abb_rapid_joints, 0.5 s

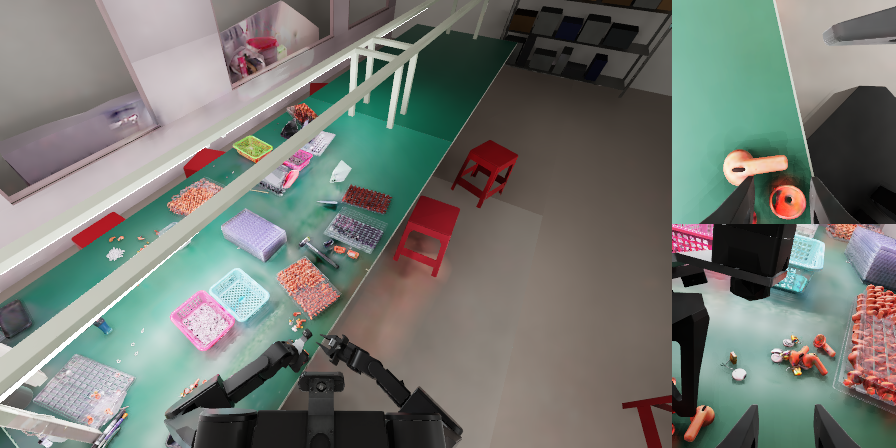R joints -10 25 44 -100 -12 17 6, 356 23 71, 50 84 -18, 86 -47 21, 27. L joints 15 -34 -51 113 42 10 -66, 310 84 19, 23 -42 -88, -70 -70 15, 27. Camera -76 -22 1215, 66 -1 -75, 1 -100 1
T_ROB_R: MoveAbsJ [-9.7,24.7,43.9,-99.7,-11.5,17.2,6.4], vmax, fine, tool0;
T_ROB_R: g_MoveTo 27.4;
T_ROB_L: MoveAbsJ [15.3,-34.4,-50.8,113.0,41.6,10.0,-65.7], vmax, fine, tool0;
T_ROB_L: g_MoveTo 27.2;

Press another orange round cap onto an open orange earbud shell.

T_ROB_R: g_MoveTo 27.6;
T_ROB_L: MoveAbsJ [14.8,-34.4,-50.8,113.3,41.5,10.0,-66.0], vmax, fine, tool0;
T_ROB_L: g_MoveTo 28.2;
